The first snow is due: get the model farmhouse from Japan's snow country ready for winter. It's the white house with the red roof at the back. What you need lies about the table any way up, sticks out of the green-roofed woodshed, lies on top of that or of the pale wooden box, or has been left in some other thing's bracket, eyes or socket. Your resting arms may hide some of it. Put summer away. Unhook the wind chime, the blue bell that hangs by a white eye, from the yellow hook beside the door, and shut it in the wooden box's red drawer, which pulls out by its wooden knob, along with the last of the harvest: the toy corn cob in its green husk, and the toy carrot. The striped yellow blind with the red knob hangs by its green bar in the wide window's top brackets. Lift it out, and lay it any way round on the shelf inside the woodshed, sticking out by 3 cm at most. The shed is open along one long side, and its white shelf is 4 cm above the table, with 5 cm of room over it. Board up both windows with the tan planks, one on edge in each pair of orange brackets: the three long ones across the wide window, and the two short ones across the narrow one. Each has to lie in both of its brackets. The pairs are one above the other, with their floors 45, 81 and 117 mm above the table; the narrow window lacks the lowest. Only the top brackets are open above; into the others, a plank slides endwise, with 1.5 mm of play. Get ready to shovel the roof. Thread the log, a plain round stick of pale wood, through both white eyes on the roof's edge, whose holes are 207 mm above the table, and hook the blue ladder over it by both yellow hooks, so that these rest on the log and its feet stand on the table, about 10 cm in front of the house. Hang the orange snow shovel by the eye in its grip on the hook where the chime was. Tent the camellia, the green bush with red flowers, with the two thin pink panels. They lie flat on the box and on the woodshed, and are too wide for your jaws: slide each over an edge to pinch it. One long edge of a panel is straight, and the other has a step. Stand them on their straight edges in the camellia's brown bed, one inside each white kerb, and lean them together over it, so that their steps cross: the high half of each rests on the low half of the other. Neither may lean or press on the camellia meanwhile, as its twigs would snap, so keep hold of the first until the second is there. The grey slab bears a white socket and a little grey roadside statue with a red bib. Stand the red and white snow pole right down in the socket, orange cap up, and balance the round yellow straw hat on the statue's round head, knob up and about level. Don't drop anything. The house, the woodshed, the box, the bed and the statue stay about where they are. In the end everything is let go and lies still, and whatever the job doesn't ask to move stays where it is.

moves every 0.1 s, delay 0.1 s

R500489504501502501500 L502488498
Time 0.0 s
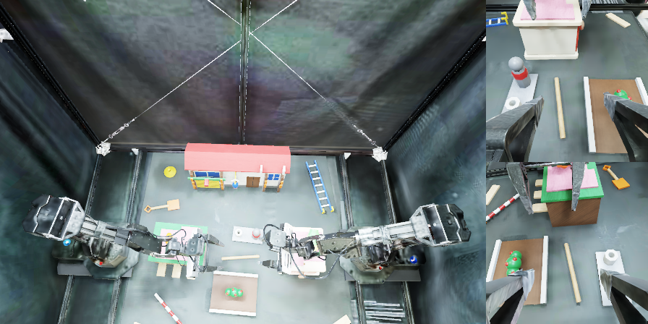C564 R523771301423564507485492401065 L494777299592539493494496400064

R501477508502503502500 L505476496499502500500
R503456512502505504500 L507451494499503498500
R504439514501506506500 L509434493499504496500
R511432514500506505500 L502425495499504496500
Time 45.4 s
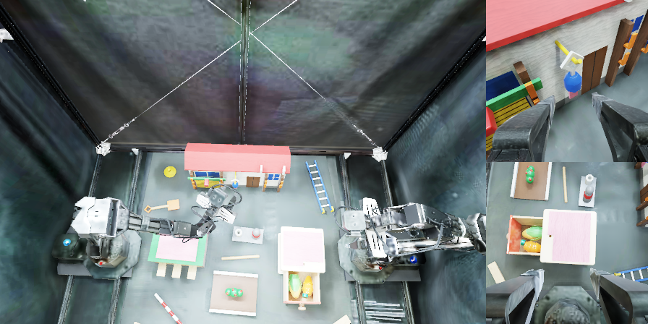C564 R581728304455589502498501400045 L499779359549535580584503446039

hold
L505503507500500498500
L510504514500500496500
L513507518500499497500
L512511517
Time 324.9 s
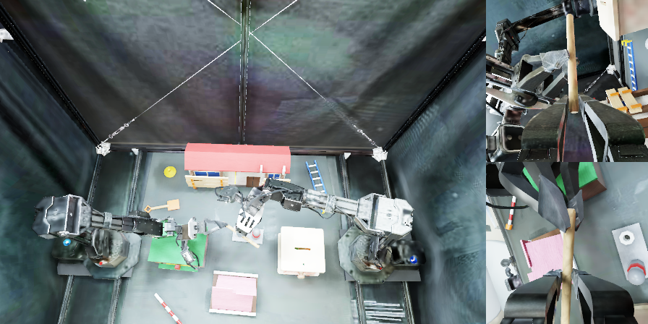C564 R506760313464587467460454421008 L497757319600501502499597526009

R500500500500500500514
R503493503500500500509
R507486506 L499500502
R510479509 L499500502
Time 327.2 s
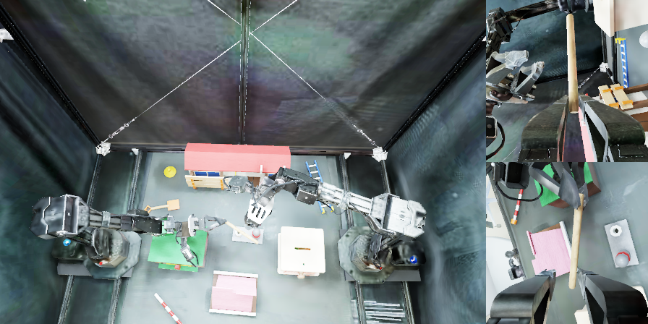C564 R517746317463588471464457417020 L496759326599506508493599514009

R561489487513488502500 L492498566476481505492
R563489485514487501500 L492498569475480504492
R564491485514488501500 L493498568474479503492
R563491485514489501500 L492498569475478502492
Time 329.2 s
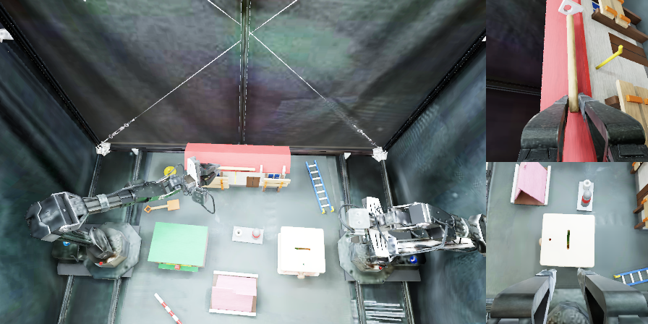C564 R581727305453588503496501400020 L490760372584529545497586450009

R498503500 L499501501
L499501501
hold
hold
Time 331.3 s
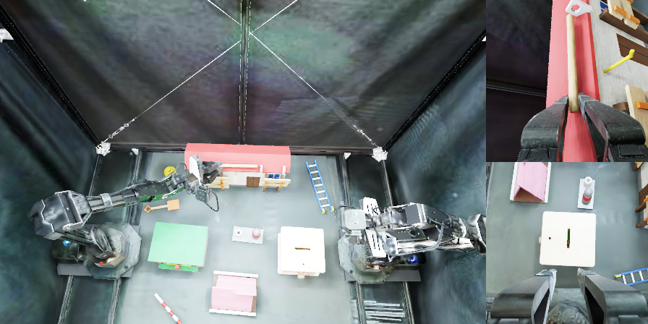C564 R580728305454589502497501400020 L492758373584527547500587450009

L503505495
L502506495
L502505495
L502506495
L502505495
L502506495
L502505495
L502505495
L501507493
L499509491
L499509490
L500511489
L501510490
L503510489498502502492
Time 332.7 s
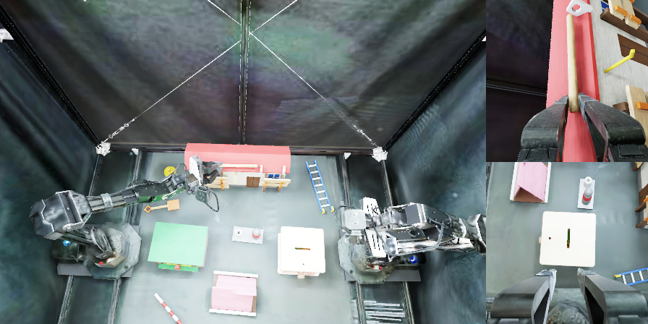C564 R580728305454589502497501400020 L492758373584526548501587451009

L503510489498502503492
L504510489498502503492
L504511489498502503491
L504510490499503502492
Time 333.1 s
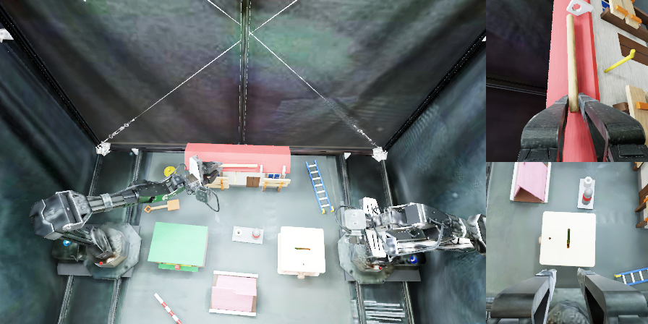C564 R580728305454589502497501400020 L492758373583527549501587451009

L504509489499503502492
L504509490499503502492
L503509490498502502492
L503509490498502502492
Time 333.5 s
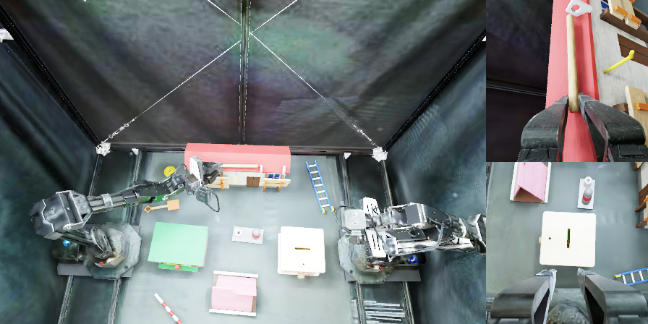C564 R580728305454589502497501400020 L492758373583527548501587451009

L503509490498502502492
L503509490499503502492
L503509490499503503492
L503510490499503503492
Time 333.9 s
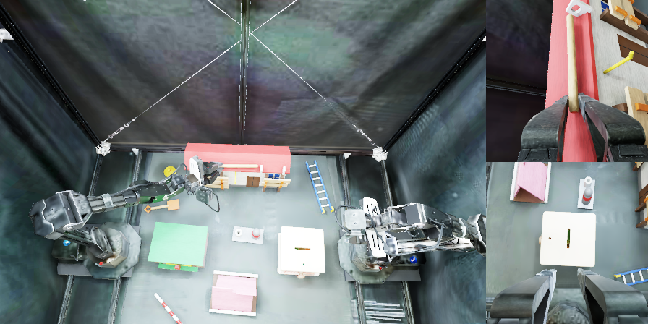C564 R580728305454589502497501400020 L493759373584527548500587451009

L503509490498502502492
L503509491498502502492
L503509490499502502492
L502508491499502502492
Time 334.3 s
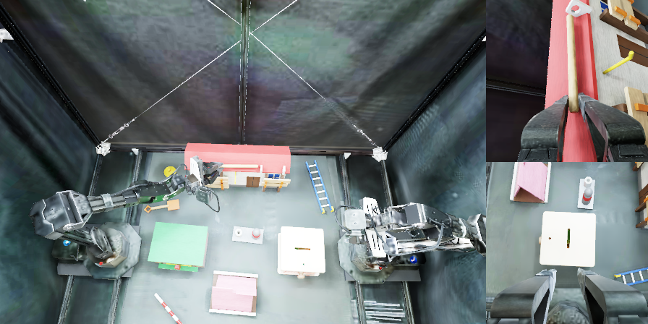C564 R580728305454589502497501400020 L493759373583527548501587451009

L502509491499502502492
L502509491499502502492
L502509490499503502492
L503509490499503502492
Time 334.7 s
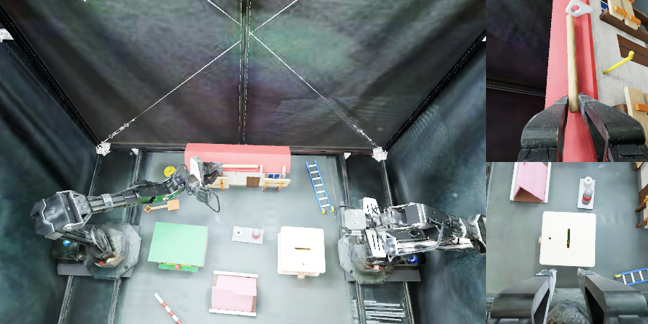C564 R580728305454589502497501400020 L493759373583527548500587451009

L502509491498502502492
L502509491498502502492
L501509492498502502492
L501509492498502502492
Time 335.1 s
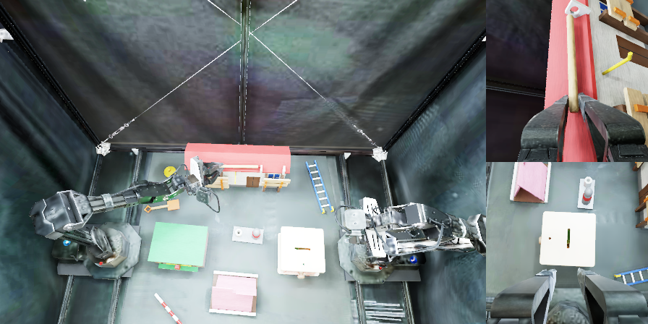C564 R580728305454589502497501400020 L493759373584527548500587451009

L501508492499502502492
L501508492
L502507493
L501507493
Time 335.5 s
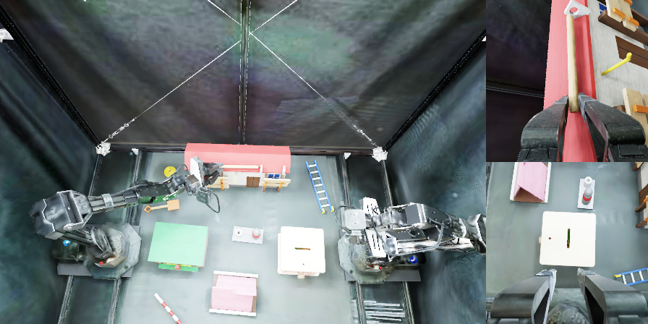C564 R580728305454589502497501400020 L493759373584527548500587450009

L501506493
L501506493
L501506493
L501507493
L501506493
L501506493
L501506493
L501507493
L501505492
L501503491
L501504491
L501503492
L501503493
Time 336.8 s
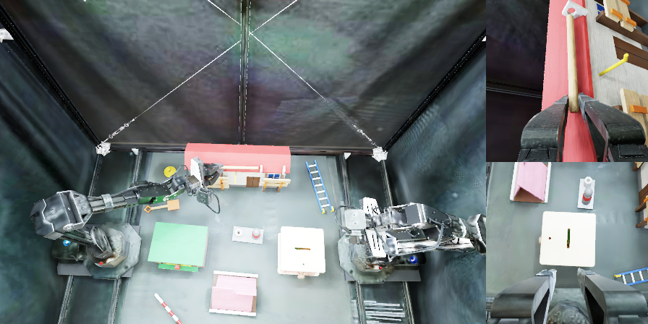C564 R580728305454589502497501400020 L493759372584528547499587450009

L501503493
L501503493
L501503494
L501503493
L501503493
L501502494
L501503493
L501502493
L501502494
L501502493
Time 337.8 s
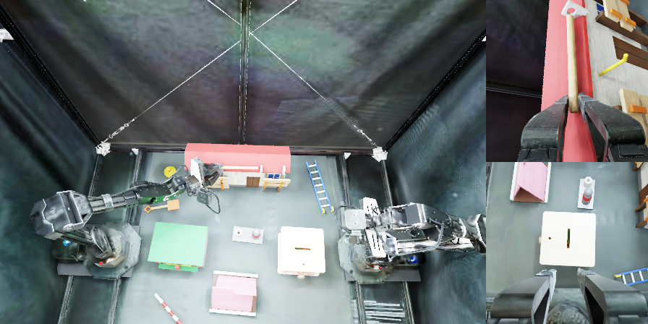C564 R580728305454589502497501400020 L493760372584528547499587450009

L501502495
L501500497
L501498498
hold
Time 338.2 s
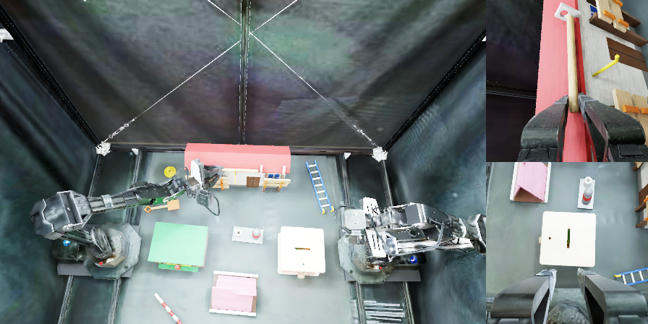C564 R580728305454589502497501400020 L493761370584530546497586450009

hold
L500498500
L500498500
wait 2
L500498501
L500498501
L500498501
L500497501
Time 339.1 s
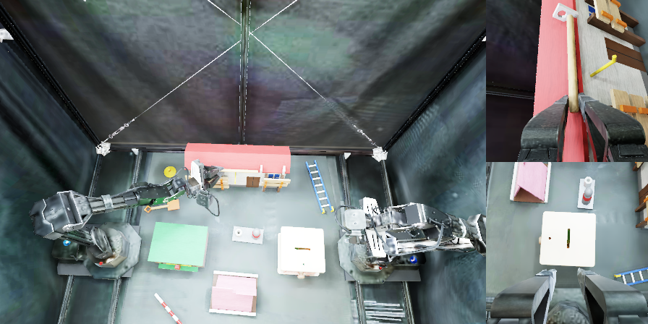C564 R580728305454589502497501400020 L493761370584530546497586449009

L500497501
L499496499
L498495499
L497493501
L497492502
L497493503
L497492505
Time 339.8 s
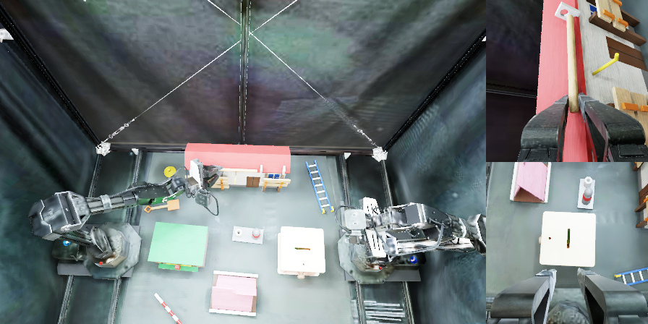C564 R580728305454589502497501400020 L492760371584530546497586449009

L498492504
L499492503
L502492503
L504493503
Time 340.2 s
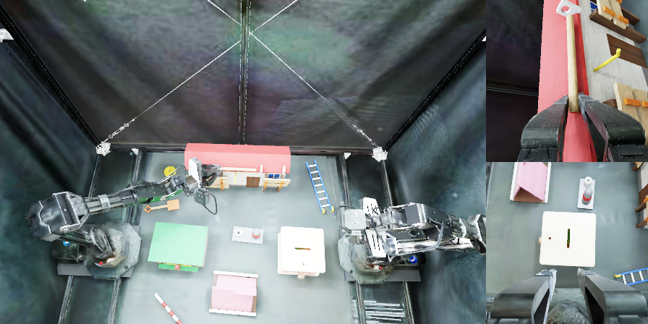C564 R580728305454589502497501400020 L491760371584531545496586449009

L505493502
L506494502
L506495502
L505496501
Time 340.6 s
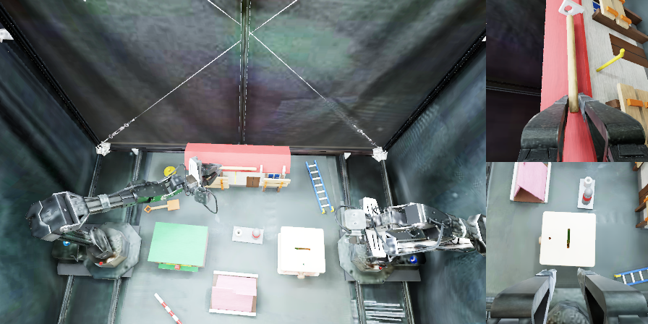C564 R580728305454589502497501400020 L492759372583530546497586449009

L505496500
L504496500
L504496500
L504497500
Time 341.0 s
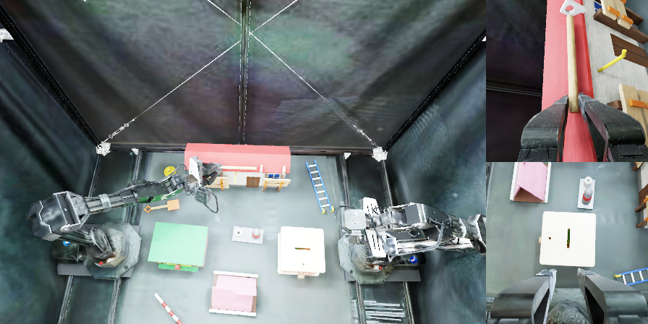C564 R580728305454589502497501400020 L492759372583530546497586449009

L503498500
hold
hold
hold
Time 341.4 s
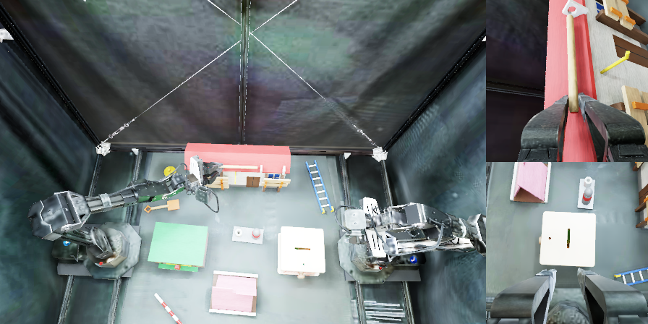C564 R580728305454589502497501400020 L493759372584530546497586449009

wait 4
L497500499
L494501499
L495501499
L496501499
L497500500
L498500499
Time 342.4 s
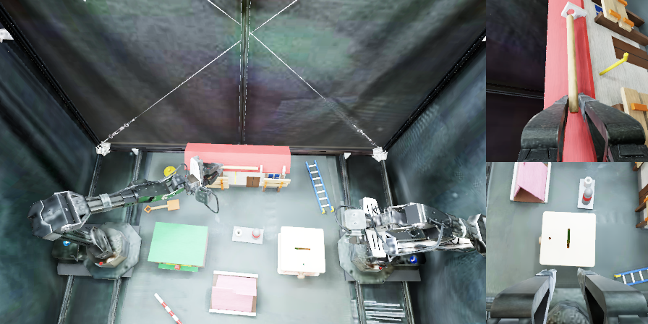C564 R580728305454589502497501400020 L493759372584529546497586450009

L499500500
L500501499
hold
hold
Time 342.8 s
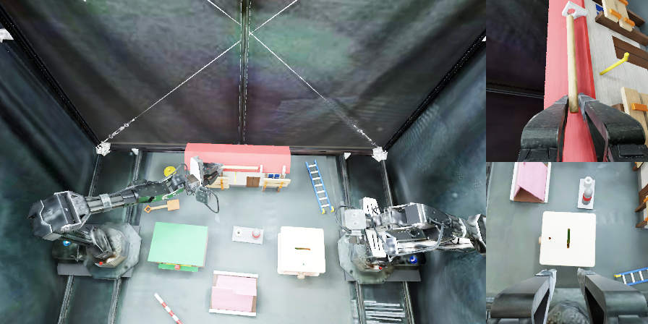C564 R580728305454589502497501400020 L493759372584529546498586450009

hold
hold
L496502500
L493502500
L494502500
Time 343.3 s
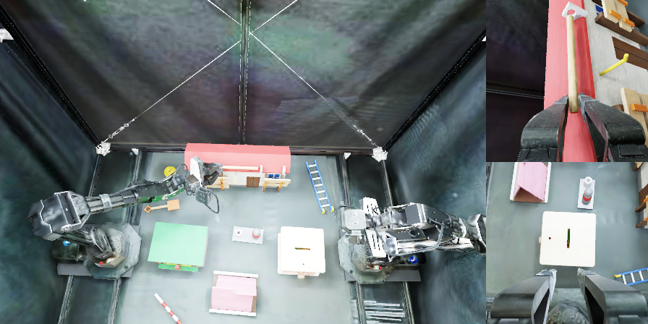C564 R580728305454589502497501400020 L493759372584529546497586450009

L496502500
L497500501
L499500501
L500500501
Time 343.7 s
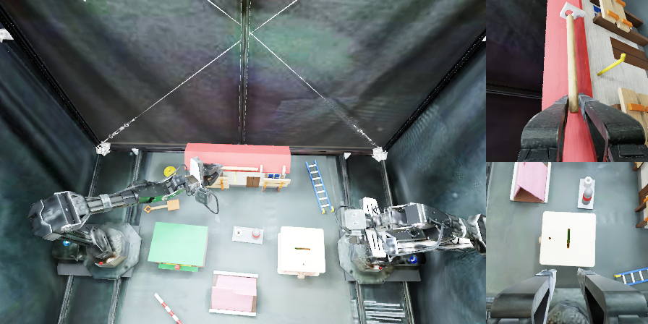C564 R580728305454589502497501400020 L493759371584529546497586450009

L501501501
hold
hold
L500498500
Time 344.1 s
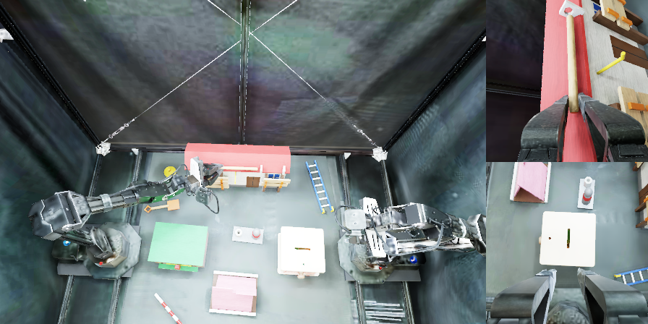C564 R580728305454589502497501400020 L493760372584530546497586449009

L500498500
L500498500
L500498500
L500498500
L500498500
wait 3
L501499500
L502499500
L503499499
L504499500
L505500500
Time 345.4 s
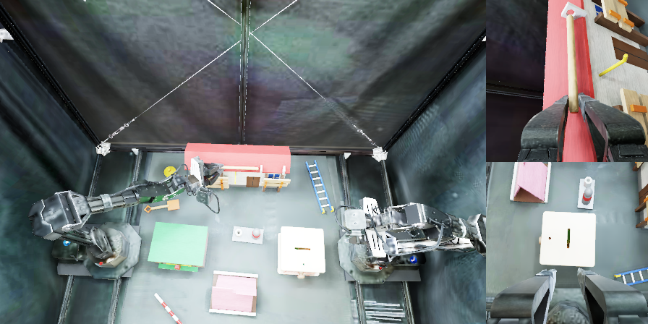C564 R580728305454589502497501400020 L493758372584529546498587450009

L505502500
L504504500
L504503500
L504503500
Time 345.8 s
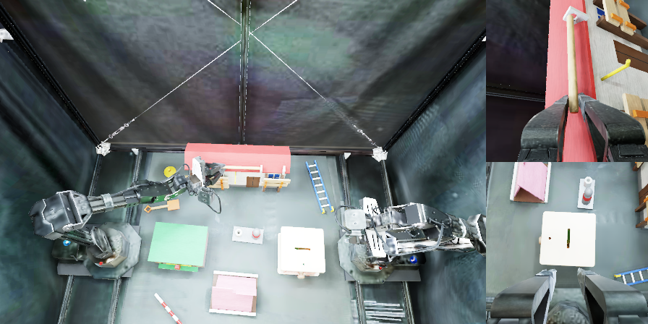C564 R580728305454589502497501400020 L495758372584529546498587450009

L504504500
L504504500
L506503499
L507503499
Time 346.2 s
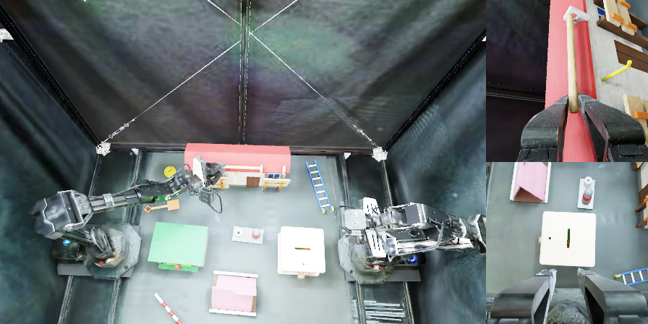C564 R580728305454589502497501400020 L495758372583529547498586450009

L507503498
L507502497
L507502496
L507501496
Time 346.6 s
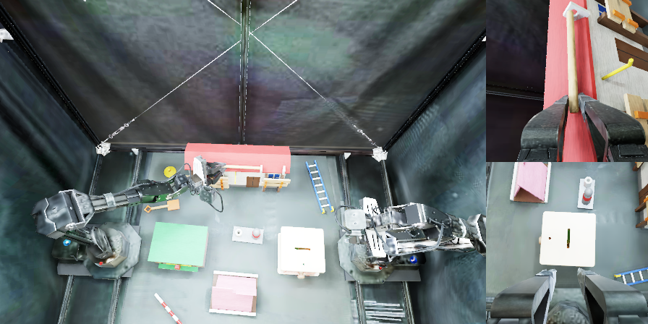C564 R580728305454589502497501400020 L495759373583530548499586449009

L507500495
L507500496
L507501496
L507501495
L507500495
L507501496
L508501495
L507500495
L507501495
L507500495
L507500495
L504500495
L501500496
L498502496
L495502496
L492502496
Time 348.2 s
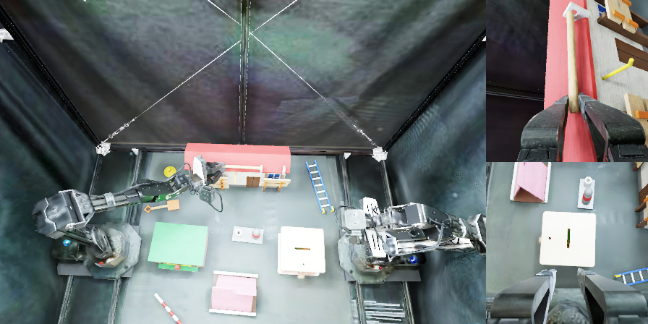C564 R580728305454589502497501400020 L495759373583529547498586450009

L489503497
L488504499
L487504501
L490503502
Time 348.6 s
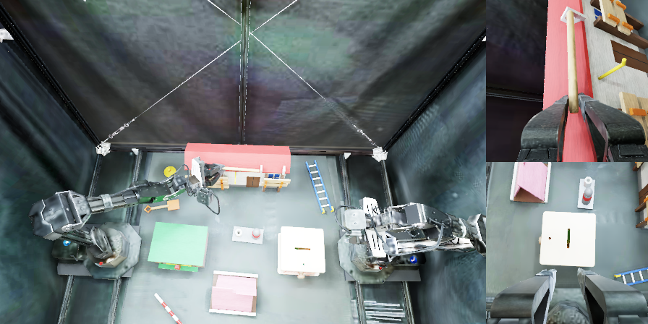C564 R580728305454589502497501400020 L493759371584529545497587450009

L494504502
L497504502
L498503502
L499504501
